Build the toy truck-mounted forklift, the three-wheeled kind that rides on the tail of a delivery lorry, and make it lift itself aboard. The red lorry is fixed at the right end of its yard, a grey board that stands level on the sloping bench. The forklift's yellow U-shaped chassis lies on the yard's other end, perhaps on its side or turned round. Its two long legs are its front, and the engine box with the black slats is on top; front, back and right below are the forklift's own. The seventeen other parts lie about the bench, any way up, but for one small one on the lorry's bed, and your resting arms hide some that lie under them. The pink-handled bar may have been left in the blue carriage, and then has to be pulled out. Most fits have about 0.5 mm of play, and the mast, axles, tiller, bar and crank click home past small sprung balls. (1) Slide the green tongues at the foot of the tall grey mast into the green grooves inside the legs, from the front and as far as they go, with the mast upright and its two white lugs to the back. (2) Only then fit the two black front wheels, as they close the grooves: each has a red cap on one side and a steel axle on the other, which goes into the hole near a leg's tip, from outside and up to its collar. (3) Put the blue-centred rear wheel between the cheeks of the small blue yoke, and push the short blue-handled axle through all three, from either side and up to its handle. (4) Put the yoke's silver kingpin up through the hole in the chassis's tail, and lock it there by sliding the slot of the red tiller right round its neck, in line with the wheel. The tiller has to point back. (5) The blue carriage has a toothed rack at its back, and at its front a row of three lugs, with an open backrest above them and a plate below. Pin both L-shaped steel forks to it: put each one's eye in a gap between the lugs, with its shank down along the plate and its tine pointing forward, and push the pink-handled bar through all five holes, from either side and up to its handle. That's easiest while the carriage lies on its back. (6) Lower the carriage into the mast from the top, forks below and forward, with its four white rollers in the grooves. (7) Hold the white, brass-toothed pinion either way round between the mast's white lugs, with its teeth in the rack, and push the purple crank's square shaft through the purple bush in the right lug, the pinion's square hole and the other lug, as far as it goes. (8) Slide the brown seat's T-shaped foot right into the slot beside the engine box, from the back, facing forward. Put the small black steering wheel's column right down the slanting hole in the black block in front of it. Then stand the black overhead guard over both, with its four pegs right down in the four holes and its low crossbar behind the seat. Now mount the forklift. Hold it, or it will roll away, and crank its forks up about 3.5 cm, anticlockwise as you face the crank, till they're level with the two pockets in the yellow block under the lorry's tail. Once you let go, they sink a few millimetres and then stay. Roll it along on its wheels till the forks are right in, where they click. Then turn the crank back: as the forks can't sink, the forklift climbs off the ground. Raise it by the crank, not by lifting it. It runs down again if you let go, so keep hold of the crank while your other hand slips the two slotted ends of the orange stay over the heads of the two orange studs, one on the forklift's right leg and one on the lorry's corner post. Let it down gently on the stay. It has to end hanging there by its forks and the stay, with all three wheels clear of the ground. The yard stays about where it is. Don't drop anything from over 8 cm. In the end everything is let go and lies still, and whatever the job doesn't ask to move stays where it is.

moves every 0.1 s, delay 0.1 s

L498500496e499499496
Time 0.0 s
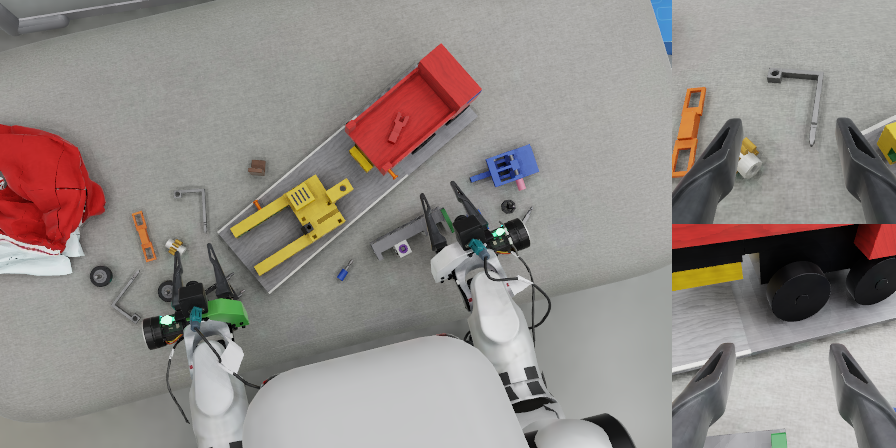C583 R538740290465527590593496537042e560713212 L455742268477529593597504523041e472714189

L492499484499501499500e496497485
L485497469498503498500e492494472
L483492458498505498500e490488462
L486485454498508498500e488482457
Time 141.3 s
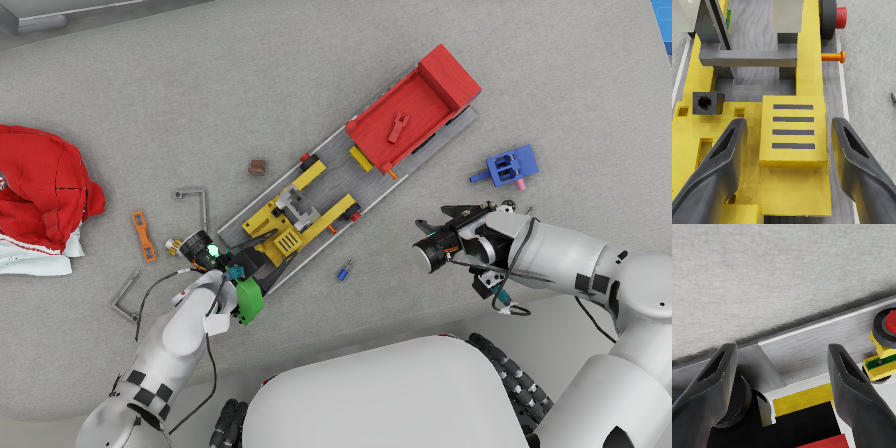C583 R538746279462588527415478453040e586684249 L486742271568544558565500424038e444702211

R542518485504501489500e516503479
R537513486503500490500e514501482
R531510488502500491500e511499486
R523506491502500493500e507499490
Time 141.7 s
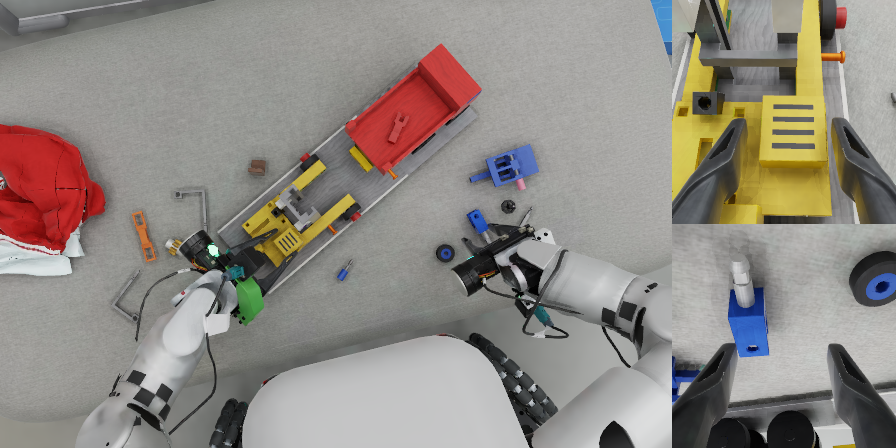C583 R555753273477592533413495452040e592685242 L486742271568544558565500424038e444702211

R513503495501500495500e504499494
R505501498e501500497
hold
hold
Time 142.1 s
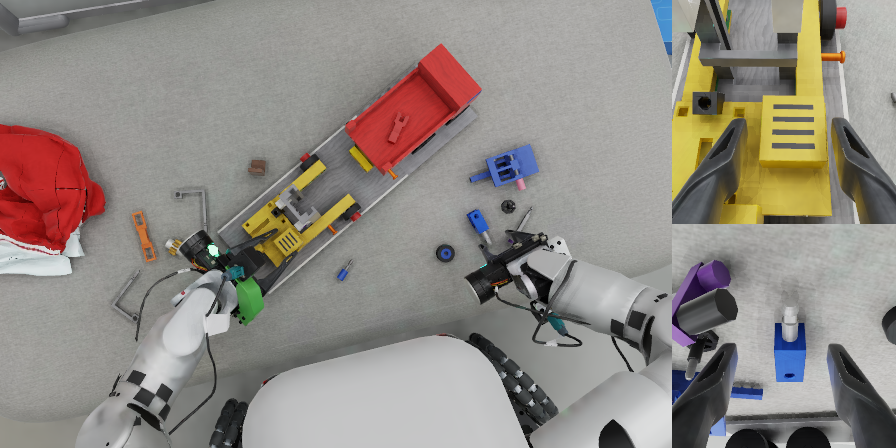C583 R560754272482592534412501452040e594685239 L486742271568544558565500424038e444702211

hold
hold
R499500499500500500482
R498499499500500500482
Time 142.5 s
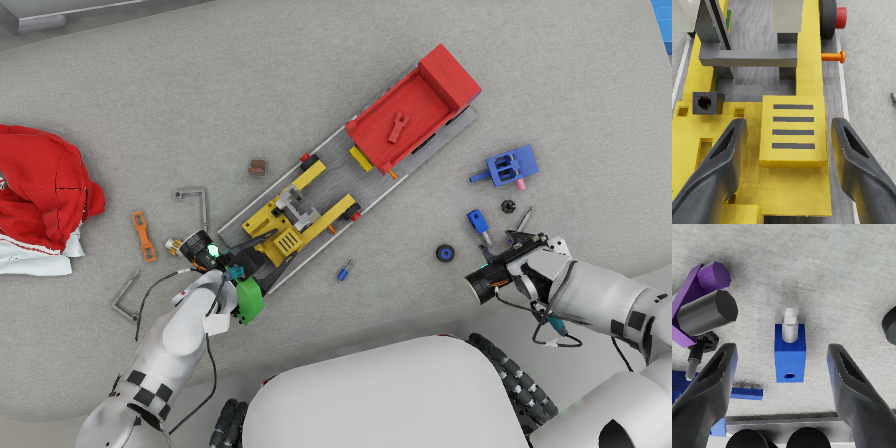C583 R560754271482592534412501452032e594685239 L486742271568544558565500424038e444702211

R498500500499500500490
R498502501
R498502502
R498502502
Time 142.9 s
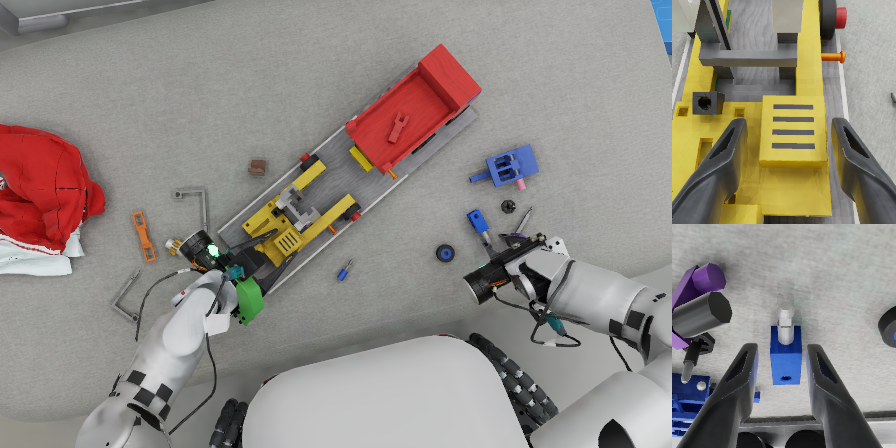C583 R559754271483593533412501452023e593686239 L486742271568544558565500424038e444702211

R498502501
R498502501
R499503501
R499503501
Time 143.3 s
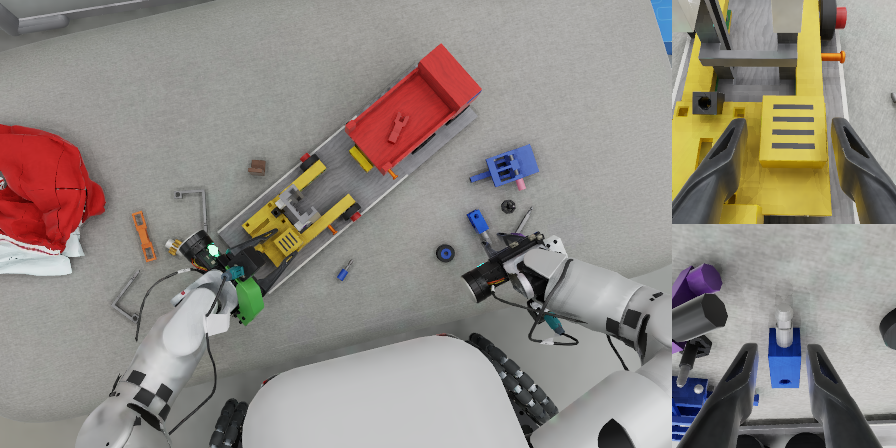C583 R559755272483593533412501452023e593686240 L486742271568544558565500424038e444702211

R498503501
R498503501
R498503501
R499503502
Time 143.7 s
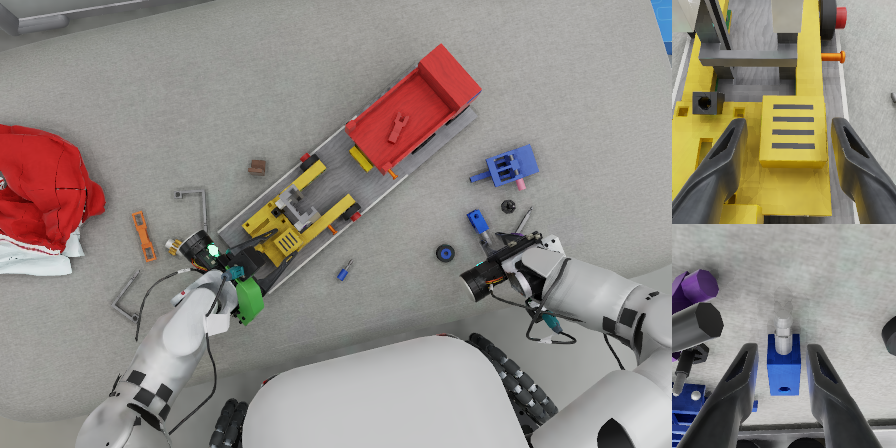C583 R559756272483593533412501452023e592687240 L486742271568544558565500424038e444702211

R499503502
R498502501
R498502501
R499503502
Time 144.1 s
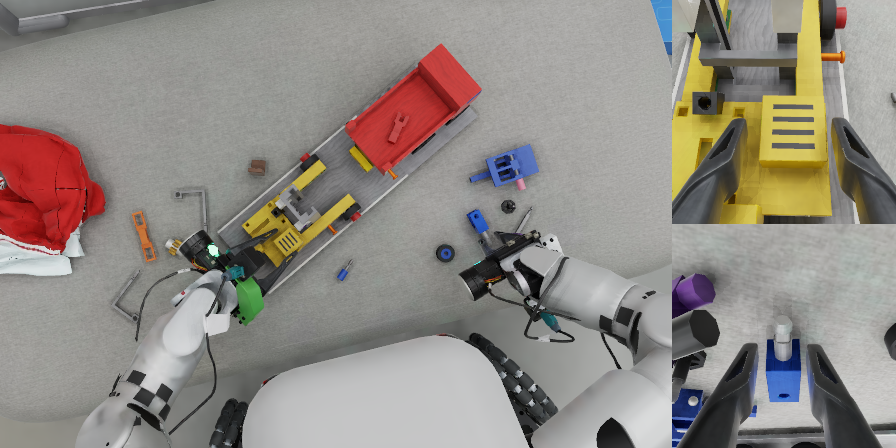C583 R559757272482593533412501452023e592688240 L486742271568544558565500424038e444702211

R498503502
R498502501
R499502501
R499503501
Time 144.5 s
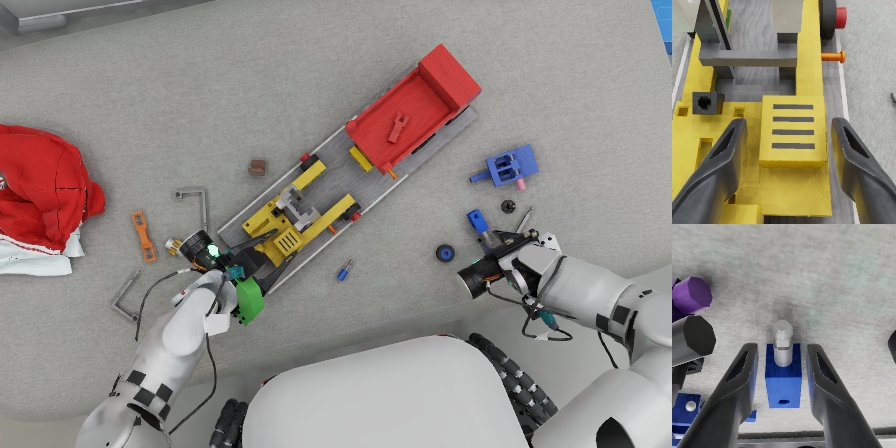C583 R558758273483593533412501452023e591689240 L486742271568544558565500424038e444702211

R498503501
R498502501
R499502501
R499502501
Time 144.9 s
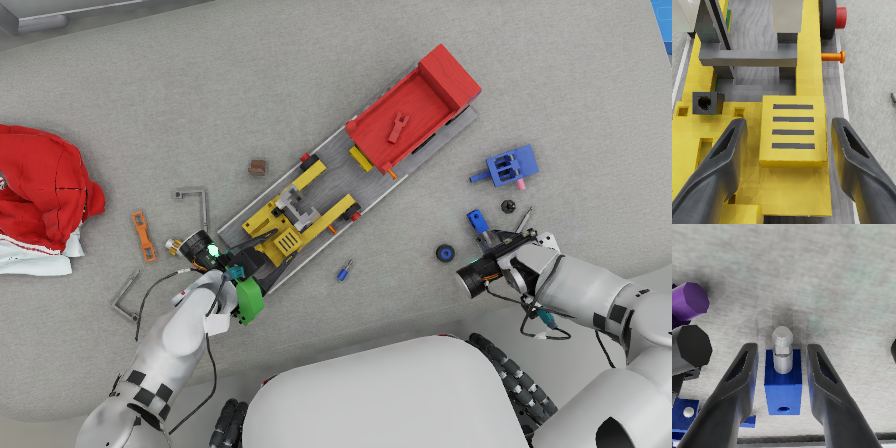C583 R558759273483593533412501452023e590690240 L486742271568544558565500424038e444702211

R499502501
hold
hold
hold
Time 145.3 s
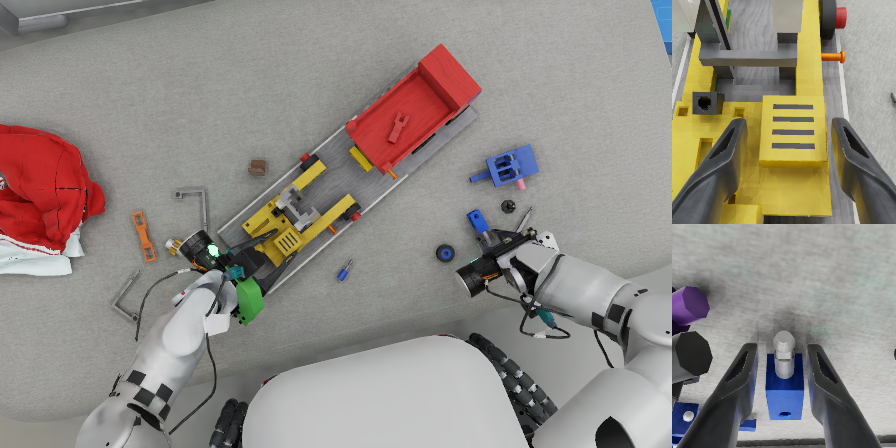C583 R558760273482593533412501452023e590690240 L486742271568544558565500424038e444702211

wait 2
R499500500500500500477
R499500500500500500477
R500500500500500500491
R500500500500500500495
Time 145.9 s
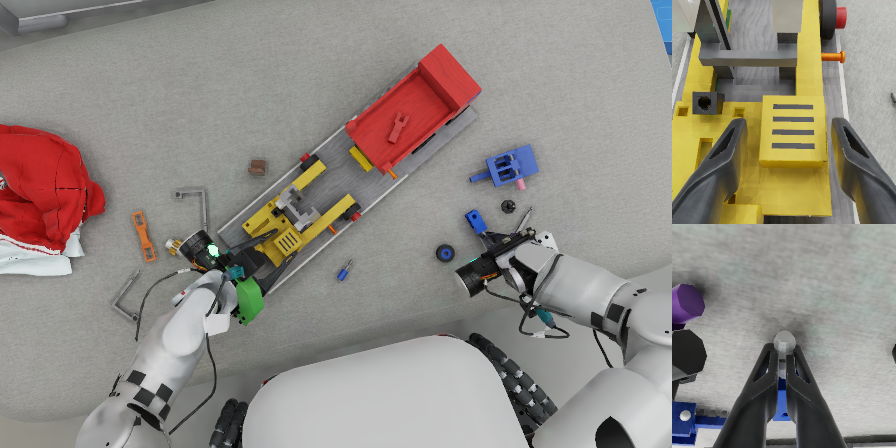C583 R558760274482593533412500452006e590690241 L486742271568544558565500424038e444702211

R500500500500500499495
R500500500500500499495
hold
hold
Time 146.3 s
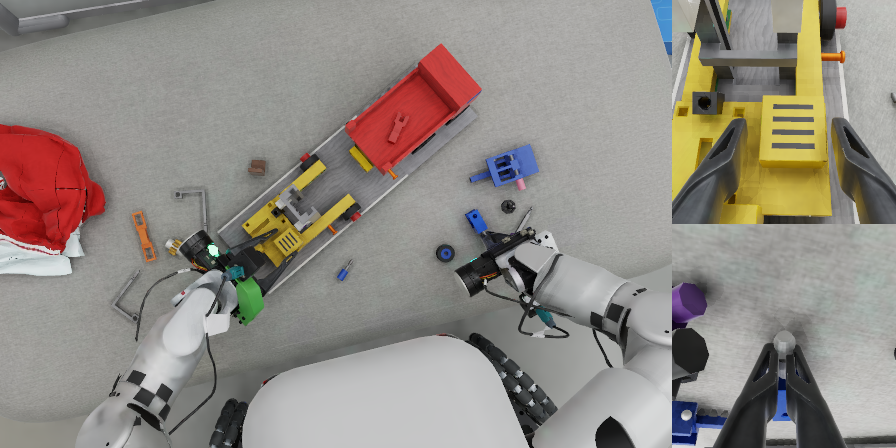C583 R558760274483593533412501452006e590690241 L486742271568544558565500424038e444702211

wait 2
R500494500
R500488500
R502480501
R501474501
R502476502
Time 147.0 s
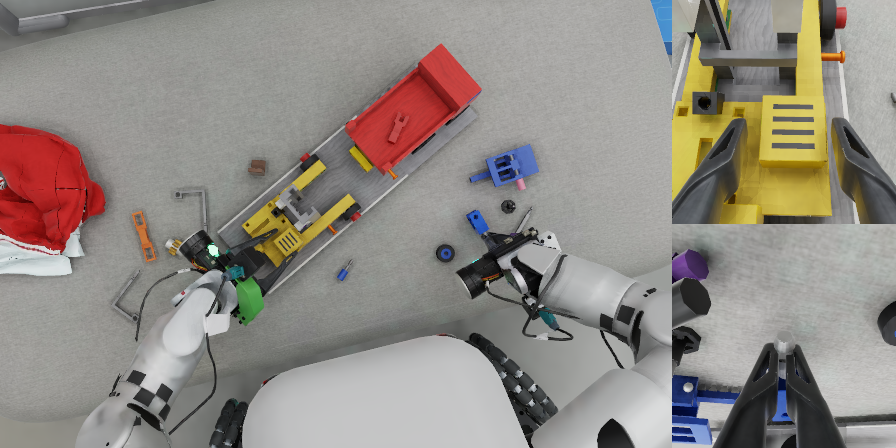C583 R557754273483593532413501451006e592687241 L486742271568544558565500424038e444702211

R502480502
R501489502
R501497502
hold
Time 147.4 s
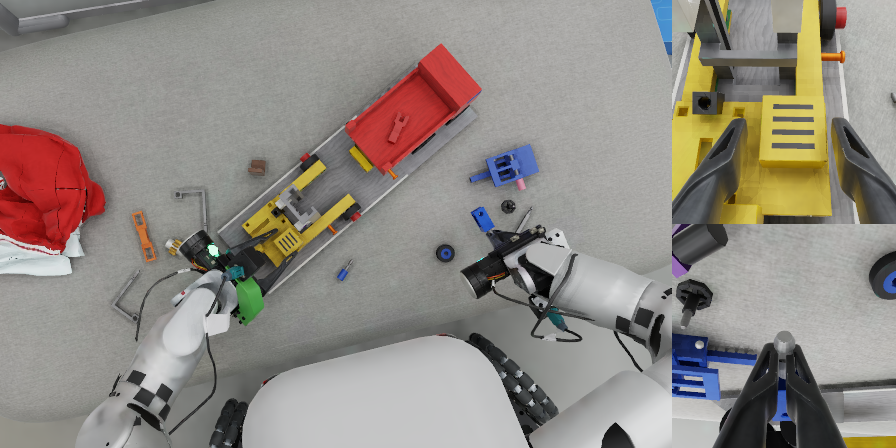C583 R557748273483593533413501451006e595682240 L486742271568544558565500424038e444702211

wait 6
L503497499500498497500e500501497
L511490496500494490500e501504491
L516483492500490484500e501506485
L516480489499487482500e502506481
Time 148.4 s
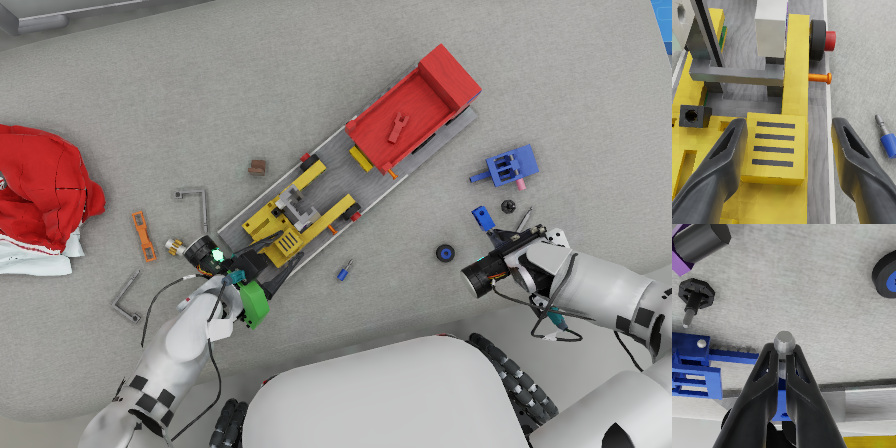C583 R558748273483593533413501452005e595682240 L489739270568537563569493428038e445703209

L512481490498488483500e502505482
L507488493498492489500e501503488
L502495497499497496500e500501495
hold
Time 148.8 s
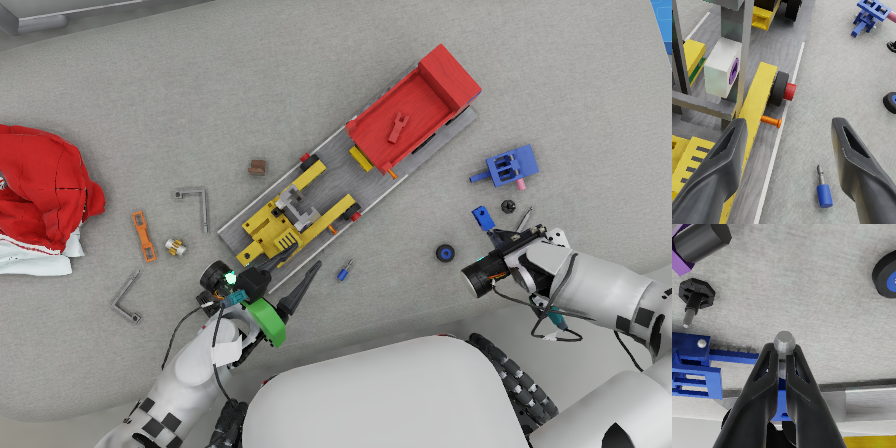C583 R558748273483593533413501452005e595682240 L493733266565526571576477439038e445705203

hold
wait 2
L505503498499495495500e507505497
L515511493496485484500e521514488
L522518487493478478500e532519482
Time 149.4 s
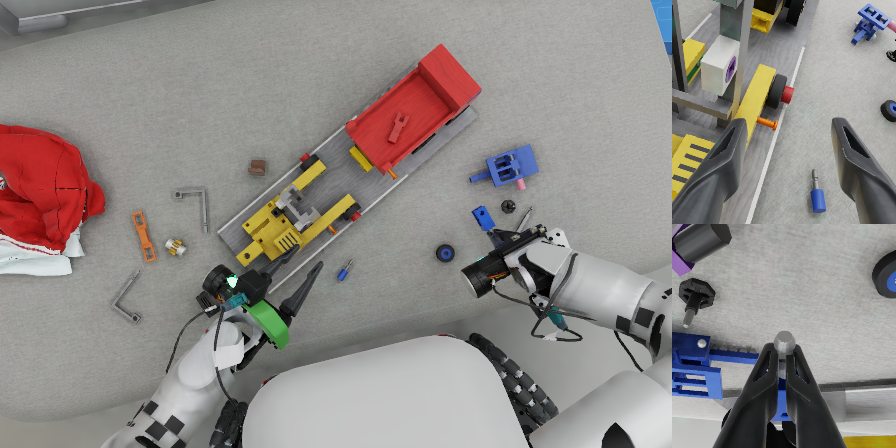C583 R558748273483593533412501452005e595682240 L496734265560520577579467448038e448707201

L518516486494482484500e528514484
L509507492497492493500e513506492
L502501499
hold
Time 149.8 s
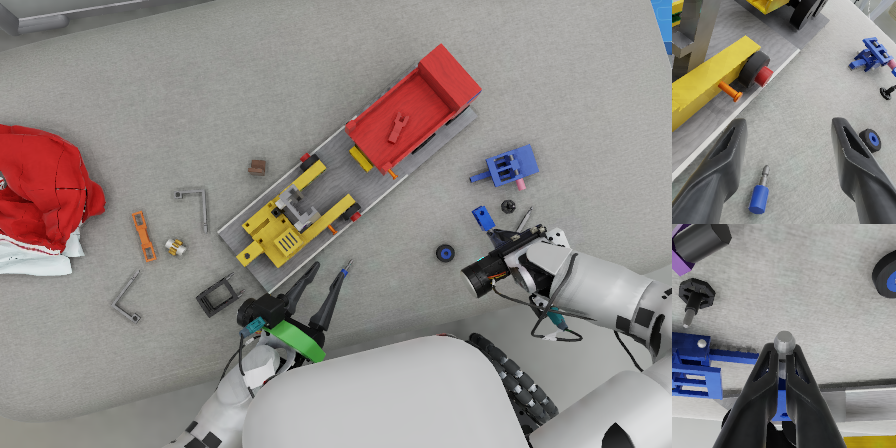C583 R558748273483593533412501452005e595682240 L500738262549517585580453463038e456711196

hold
hold
R498500500500500502495e500500500
R492500499499501504495e499502500
R485500497499502507495e497505500
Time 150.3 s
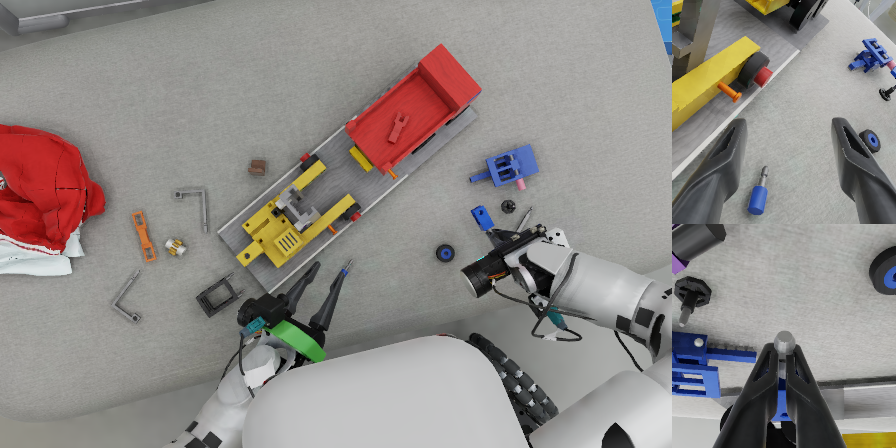C583 R557748274481592533412499452005e594683240 L500738262549517585580453463038e456711196

R476500496498503512495e496507501
R470499495497505516495e494509501
R465497496496507519495e493511501
R461495495495508521495e491513500
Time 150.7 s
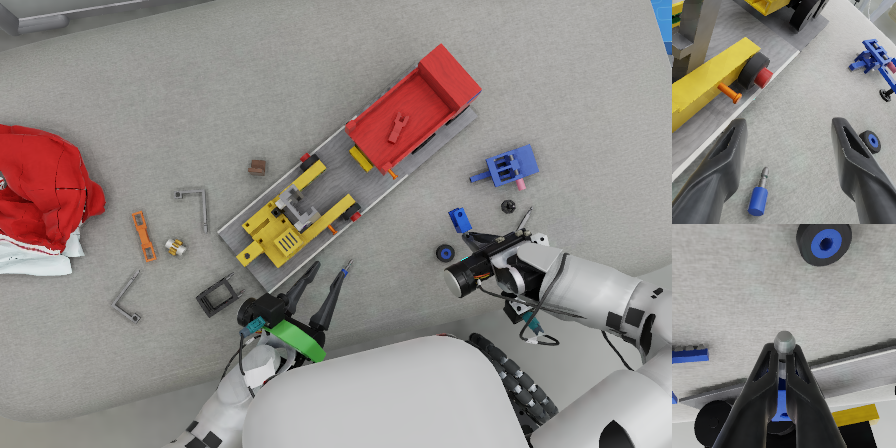C583 R547747272466588532411481458005e593686241 L500738262549517585580453463038e456711196

R458493495495510522495e490515500
R457491495494512524495e489516499
R457488496492514525495e488516498
R460486497491516525495e487516497
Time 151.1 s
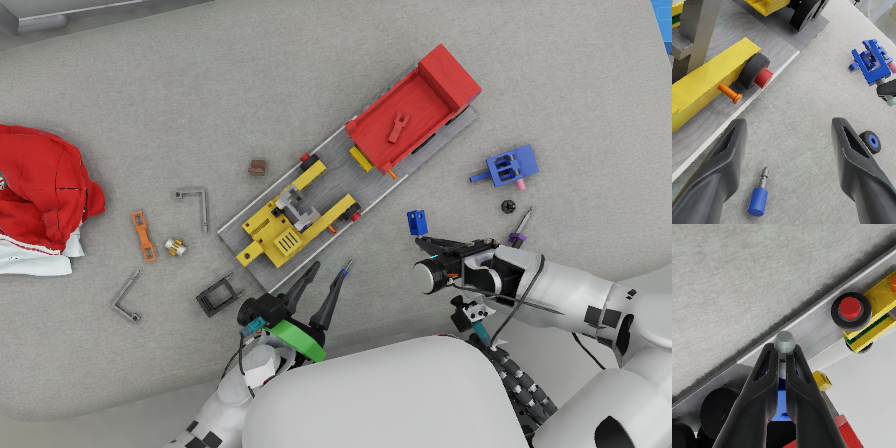C583 R530744271443575533418448477005e589692240 L500738262549517585580453463038e456711196

R462484499490517525495e486516496
R465484499488519524495e485517495
R469486500486521522495e485516494
R473487500484521520495e484515494
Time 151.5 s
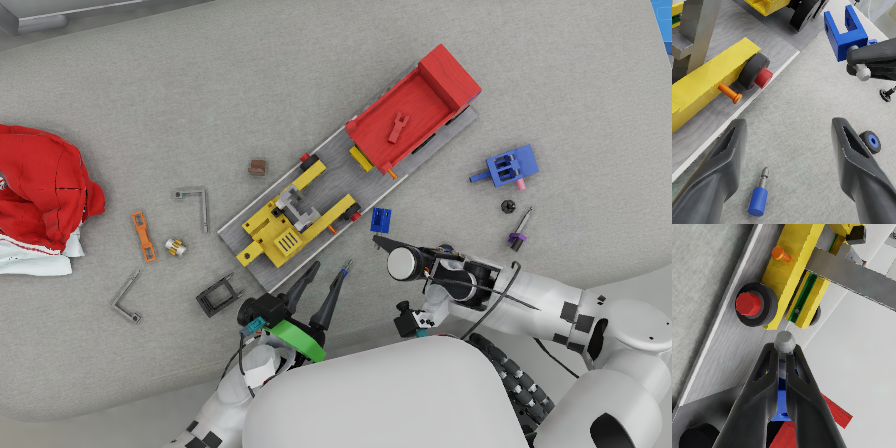C583 R515737271430558541440421509005e583698239 L500738262549517585580453463038e456711196

R477489501483521519495e484514493
R480492500482520517495e484514492
R484495498481520514495e484513491
R486497497480519513495e485511491
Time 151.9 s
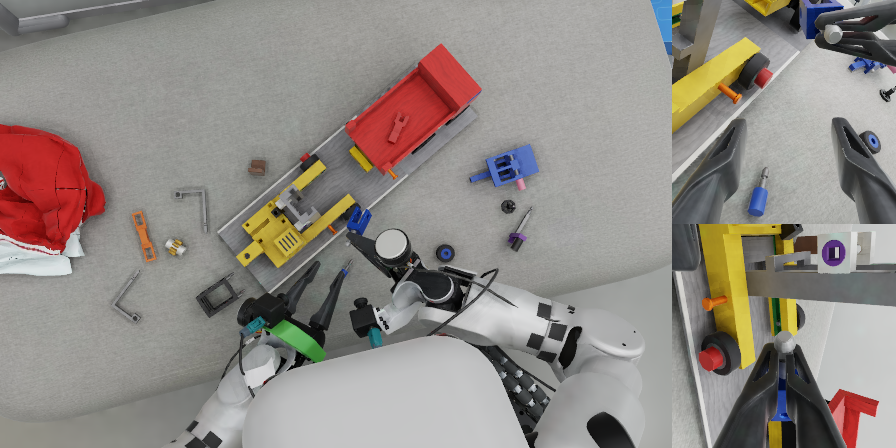C583 R506734272432552551474417550005e576705235 L500738262549517585580453463038e456711196

R487499495480516511495e486510492
R489501493480514509495e487508492
R490502492481513508495e488507492
R491502492483510506495e489506493
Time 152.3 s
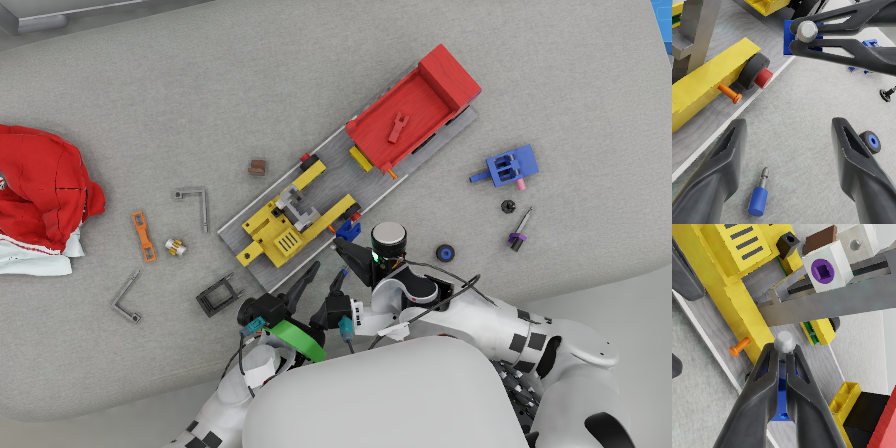C583 R502734270435557550497432573005e571708232 L500738262549517585580453463038e456711196

R493501492486508505495e490505494
R494501493488506503495e492504495
R495500494491504503495e494503496
R496500496495502502495e497502498
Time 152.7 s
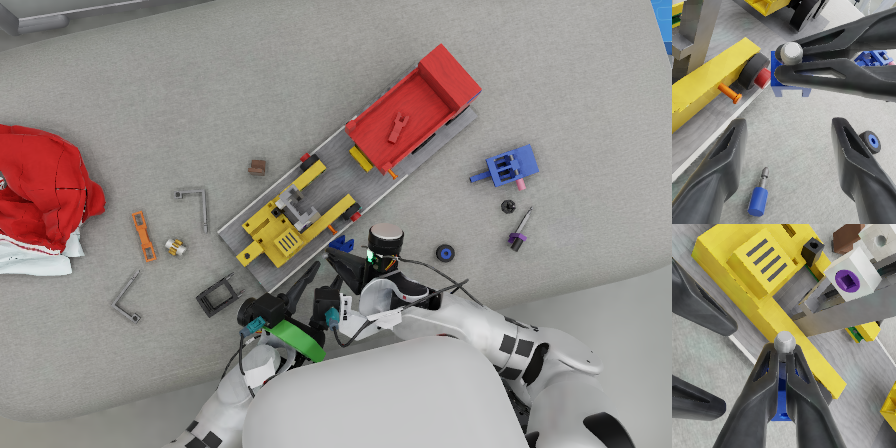C583 R500735267438564545510449586005e567710230 L500738262549517585580453463038e456711196

R498499498e498501499
R498499499
R498499499
R498499499
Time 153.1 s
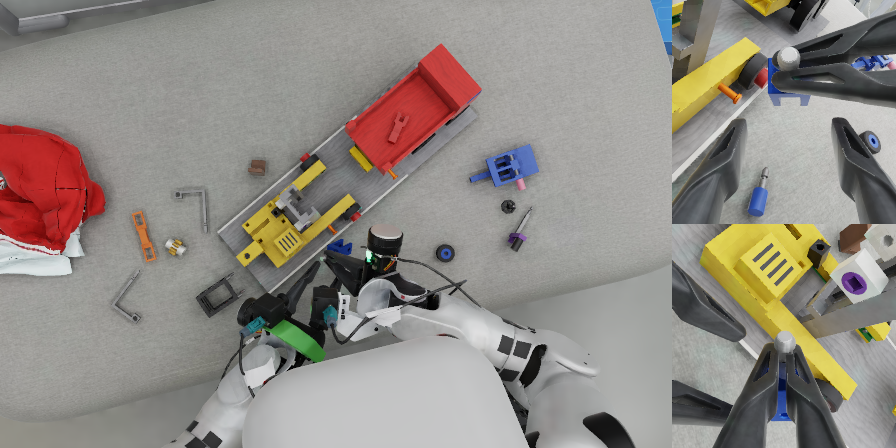C583 R499735267438564545511451586005e567710230 L500738262549517585580453463038e456711196

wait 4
L501501501
L501501502
L501500502
L501500502
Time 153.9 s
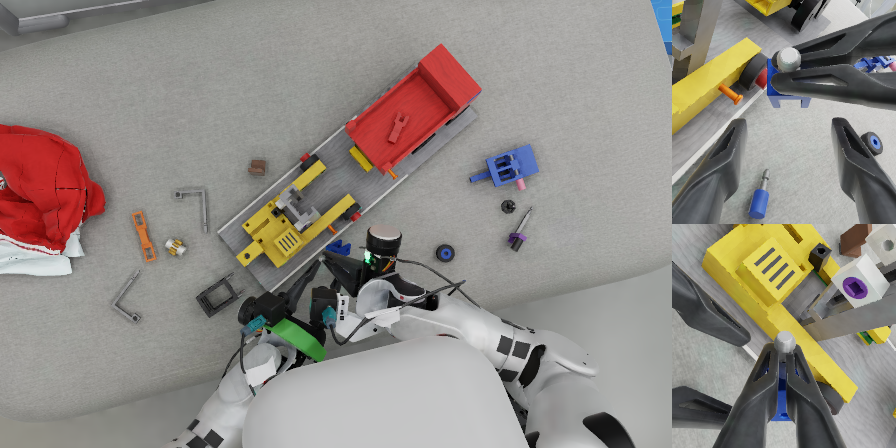C583 R499735266438564544511451586005e566710230 L500739262549517585580453463038e456711197

L502501503500501501500
L502501502
L502500502
L502501502
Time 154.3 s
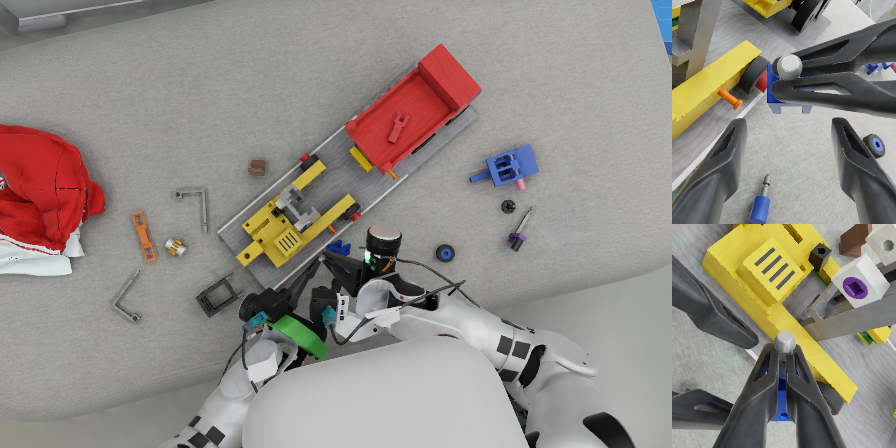C583 R499735266438564544511451586005e566710230 L501739263549517585581454463038e457711198

L502501502
L502500502
L502500502
L502501502
